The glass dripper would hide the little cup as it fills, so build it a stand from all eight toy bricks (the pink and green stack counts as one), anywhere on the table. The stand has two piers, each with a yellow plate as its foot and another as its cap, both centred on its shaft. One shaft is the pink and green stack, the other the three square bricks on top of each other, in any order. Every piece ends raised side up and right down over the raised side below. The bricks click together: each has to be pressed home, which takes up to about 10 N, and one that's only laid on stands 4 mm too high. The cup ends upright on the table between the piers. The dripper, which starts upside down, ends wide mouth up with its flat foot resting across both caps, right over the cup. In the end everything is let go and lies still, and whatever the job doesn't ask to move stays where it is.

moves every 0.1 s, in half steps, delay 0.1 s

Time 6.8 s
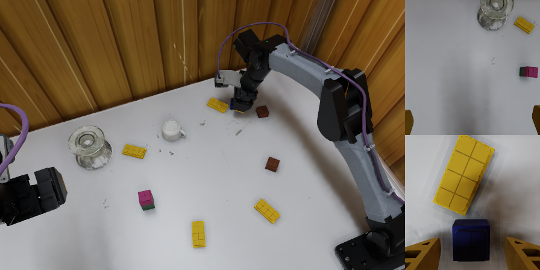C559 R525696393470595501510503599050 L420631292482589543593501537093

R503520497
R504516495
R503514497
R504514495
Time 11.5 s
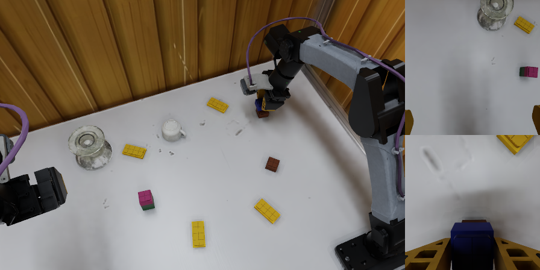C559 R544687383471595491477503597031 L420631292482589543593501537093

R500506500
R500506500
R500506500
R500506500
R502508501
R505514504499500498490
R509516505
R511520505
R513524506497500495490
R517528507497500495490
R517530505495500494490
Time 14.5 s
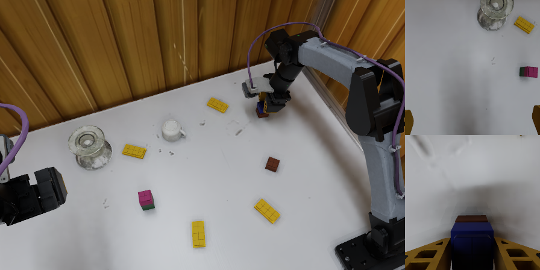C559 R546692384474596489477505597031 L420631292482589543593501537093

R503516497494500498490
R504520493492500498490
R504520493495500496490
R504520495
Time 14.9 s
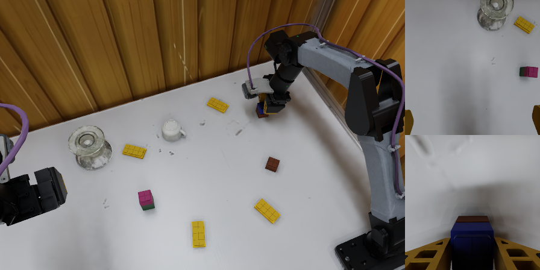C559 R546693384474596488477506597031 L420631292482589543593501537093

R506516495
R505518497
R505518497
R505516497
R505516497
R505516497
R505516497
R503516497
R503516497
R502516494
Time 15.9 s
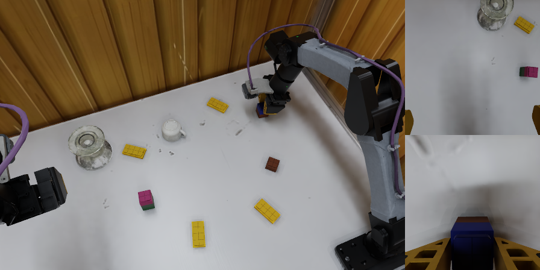C559 R546693384473596488477506597031 L420631292482589543593501537093

R502516494
R502516494
R503516497
R503514497
R502516494
R504490495495500496490
R504466493493500494490
R500442500499500498490
R498420506504500499490
R499406483504514499490
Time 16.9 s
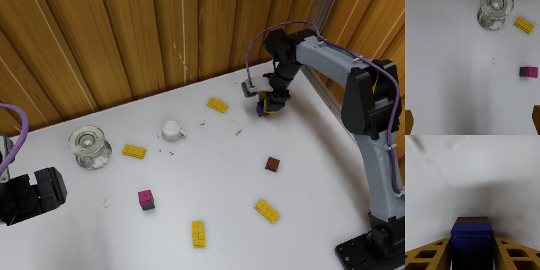C559 R547691386476596488477507597031 L420631292482589543593501537093

R498404462504530499490
R501412423504544499490
R495398409513554504490
R482394403524562509490
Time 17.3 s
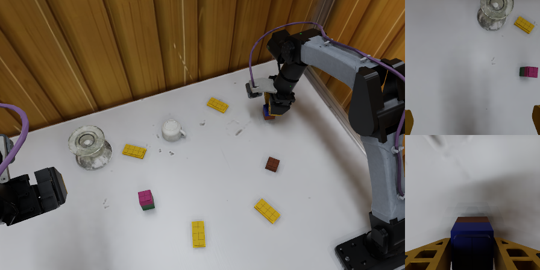C559 R551688375480597485495514599031 L420631292482589543593501537093

R471402404529570515490
R474422395526572518490
R479436392523572521490
R482452405521556521490
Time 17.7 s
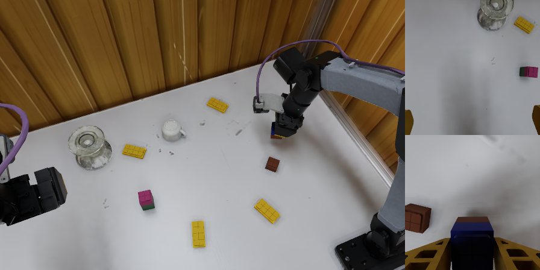C559 R551683353479598496524509597031 L420631292482589543593501537093

R479460421523540521490
R476474460521526521490
R476488481518516518490
R477486500516510515490
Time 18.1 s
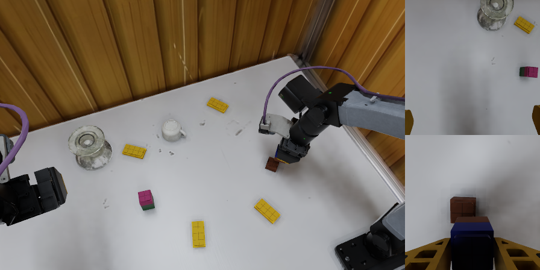C559 R552685340477597501538508592031 L420631292482589543593501537093

R477482502515504513490
R476472505515502513490
R477466506515502513490
R479466507513502512490
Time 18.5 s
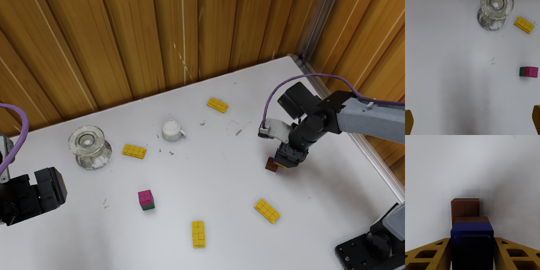C559 R551687340476597502539508592031 L420631292482589543593501537093

R480466505513500512490
R480466505513500512490
R480466505513500512490
R484466506512500510490
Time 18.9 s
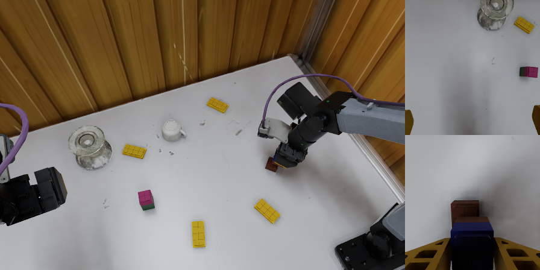C559 R550686339474597504539506592031 L420631292482589543593501537093

R488470505510500509490
R493482504507500506490
R497492503
hold
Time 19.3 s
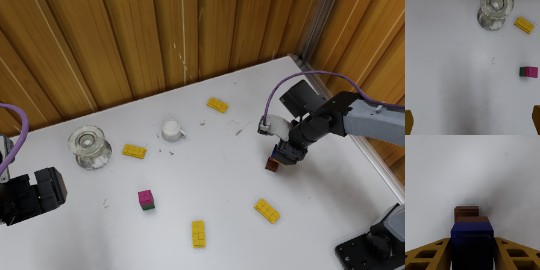C559 R549682340471595508539504592031 L420631292482589543593501537093

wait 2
R496504499
R494508498
R492512498
R495516496
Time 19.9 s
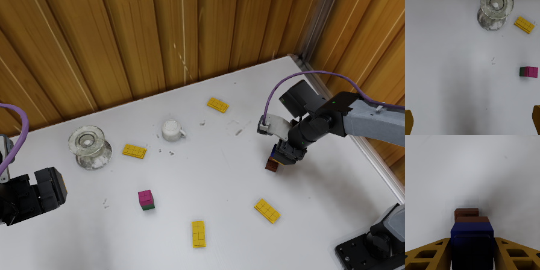C559 R548682340471595509539504592031 L420631292482589543593501537093

R495520496
R495522494
R497522495
R499522496
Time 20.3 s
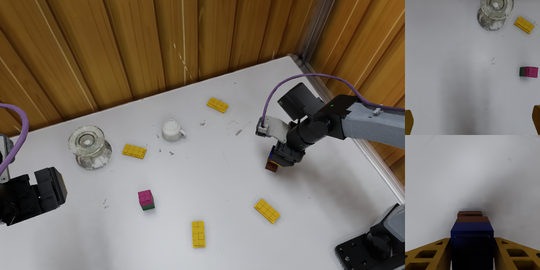C559 R547684339470595509539504592031 L420631292482589543593501537093

R501518498
R500514500
R502514501
R502514499
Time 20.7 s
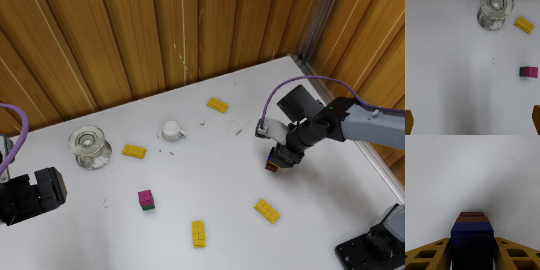C559 R547684339470595509539504592031 L420631292482589543593501537093

R502514499
R502512499
R502510499
R502504499
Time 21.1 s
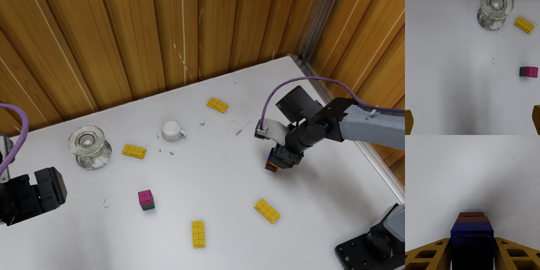C559 R547686339471595508539504592031 L420631292482589543593501537093

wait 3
R500506500497500497490
R498512499495500496490
R498514499495500496490
R498508499
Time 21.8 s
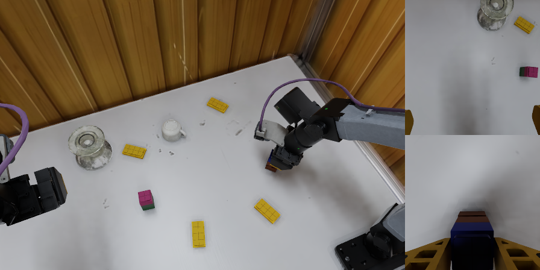C559 R548688339472596506539505592031 L420631292482589543593501537093

R501510496497500497490
R504514493495500496490
R509516492493500494490
R512516489494500492490
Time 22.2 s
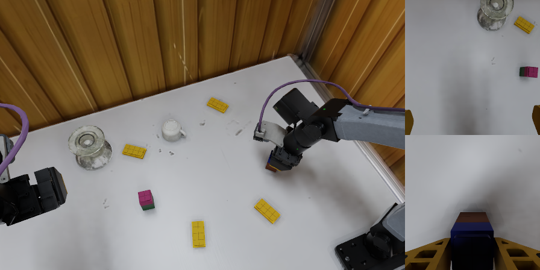C559 R548688339473596506539505592031 L420631292482589543593501537093

R512516487494500492490
R514518487492500491490
R514518487492500491490
R514518487492500491490
R514518487492500491490
R514518487492500491490
R514518487492500491490
R514518487492500491490
R514518487492500491490
R514518487492500491490
R514518487492500491490
R514518487494500492490
R514518487492500491490
R514518487492500491490
R514518487492500491490
R509494492492500491490
R503472497492500491490
R501452498492500491490
R501434498495500494490
R496422476499524498490
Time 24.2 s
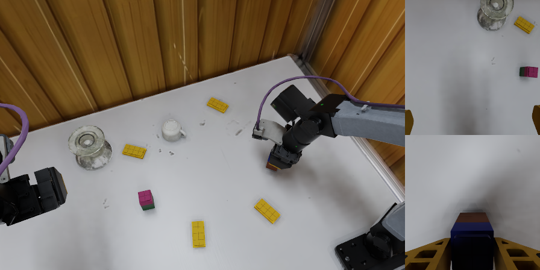C559 R547685340475597504539506592031 L420631292482589543593501537093

R495418453501548496490
R487424401504564501490
R479430371510576507490
R477456364511562513490
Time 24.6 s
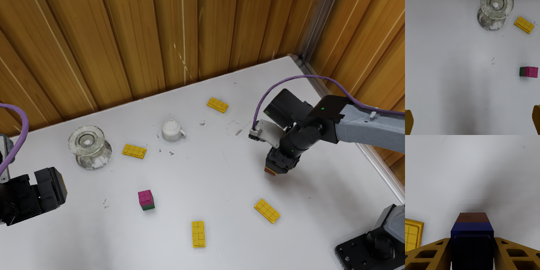C559 R540676323476596512558504582031 L420631292482589543593501537093

R482484374506548516490
R496508426505536512490
R500518463505526510490
R500512494505518510490
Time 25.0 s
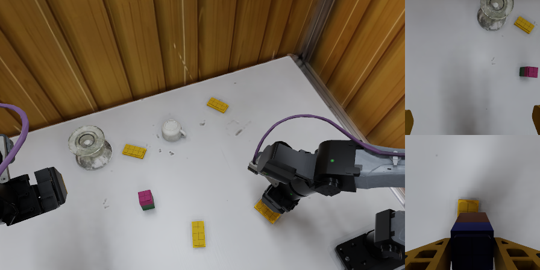C559 R541681307479597514567504574031 L420631292482589543593501537093

R497504503505512510490
R490490505507508510490
R490484505507504510490
R490482507507502510490
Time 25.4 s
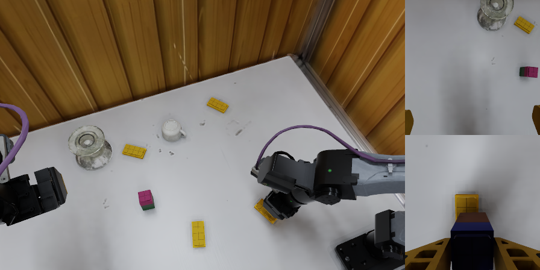C559 R541683307479597515570504572031 L420631292482589543593501537093

R493482508506502508490
R493482508506502508490
R493480508506502508490
R491482508506502508490
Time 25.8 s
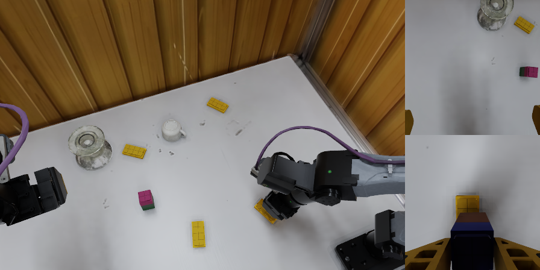C559 R541682307478596516570504571031 L420631292482589543593501537093

R494484507504502507490
R494490505
R498494501
hold
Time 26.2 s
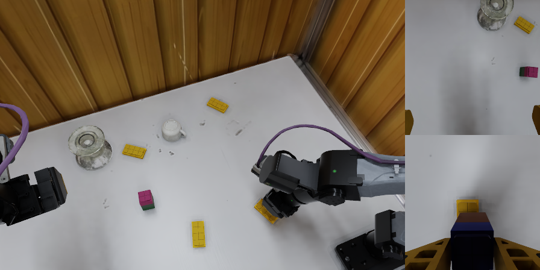C559 R540681308476595518570504571031 L420631292482589543593501537093

hold
R494502498
R490506497
R491512495
R492518491
R496522491
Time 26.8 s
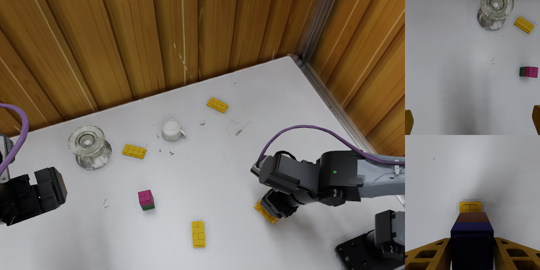C559 R539680307474595518570506571031 L420631292482589543593501537093

R503528490
R506528493498500493490
R506524495498500493490
R504520495498498493490
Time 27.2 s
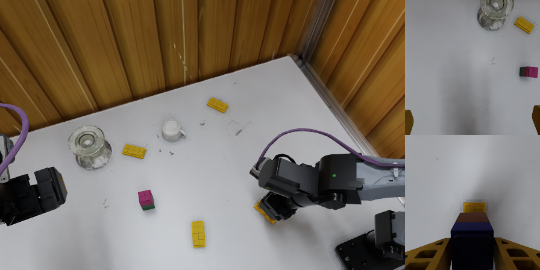C559 R539681307473594519570506571031 L420631292482589543593501537093

R506520495498498493490
R506520495498498493490
R507518496498500493490
R505512497
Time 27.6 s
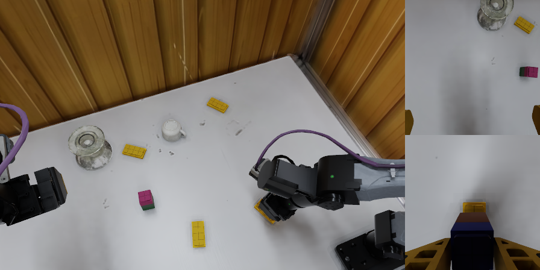C559 R539683306475595518570505571031 L420631292482589543593501537093

R502504499
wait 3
R500506500499500496490
R499512498498500493490
R501512498498500493490
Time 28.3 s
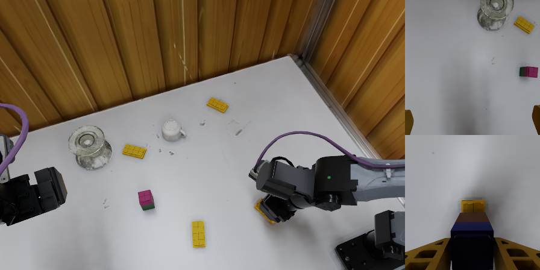C559 R539685306477596517570504571031 L420631292482589543593501537093

R498506499
R502506499499500496490
R507510498498500493490
R512514495496500493490
